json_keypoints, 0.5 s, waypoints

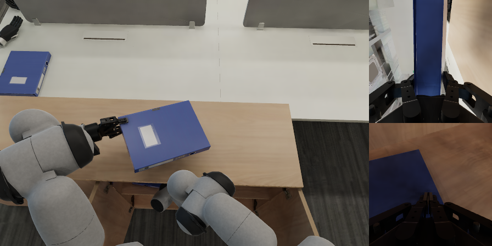R 454 66 63, 62 -33 -71, -46 -89 1, 1. L 524 298 571, 35 -94 0, 0 0 -100, 40. Camera 51 40 1504, 46 2 -89, 3 -100 0
{"right": {"points": [379.8, 105.4, 148.6, 459.1, 75.2, 63.0, 449.2, 56.1, 63.3]}, "left": {"points": [482.3, 410.2, 571.2, 523.9, 297.7, 541.0, 524.1, 297.7, 601.0]}}

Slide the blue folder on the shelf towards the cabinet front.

{"right": {"points": [378.7, 94.7, 144.9, 455.2, 70.3, 55.1, 446.6, 51.9, 55.1]}, "left": {"points": [482.4, 410.1, 571.4, 524.1, 297.6, 561.0, 524.2, 297.6, 581.1]}}
